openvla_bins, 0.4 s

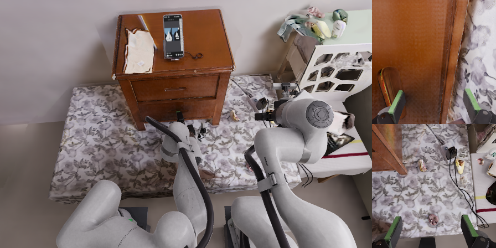R 336 -30 891, 2 -2 100, 100 -4 -2, 91. L -38 -28 1227, -21 -56 80, 11 80 59, 91. Camera 1187, -1 -48 -87

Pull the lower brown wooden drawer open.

101 128 137 119 129 132 255 130 146 128 128 128 128 255
